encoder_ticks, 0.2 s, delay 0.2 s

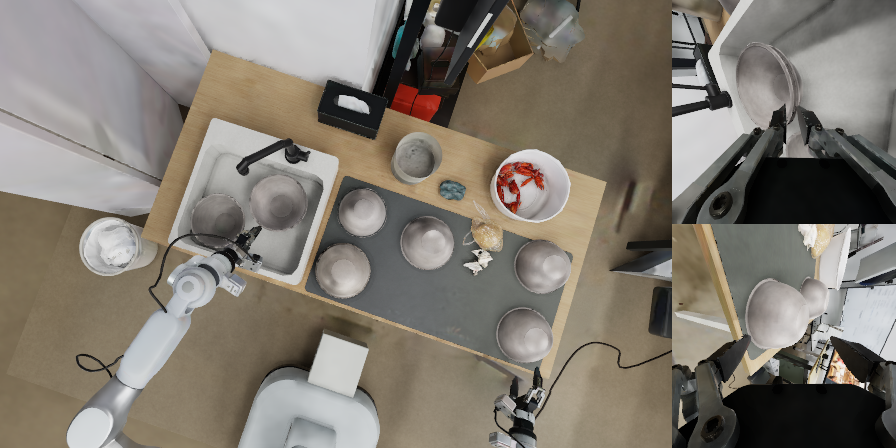R joints -106 25 69 115 -18 -14 -32, 493 -504 108, 83 -11 -54, 54 -6 84, 101. L joints -36 -24 70 -83 -4 -2 48, 658 376 133, 60 -18 -78, -75 22 -62, 18. Camera 649 139 1324, 8 2 -100, 29 -96 1
838,2330,2833,3356,1839,1890,1683,101,1643,1779,2847,1107,2007,2028,2591,18

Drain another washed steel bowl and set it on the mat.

838,2330,2833,3356,1839,1890,1683,101,1666,1751,2855,1139,2008,2023,2568,17
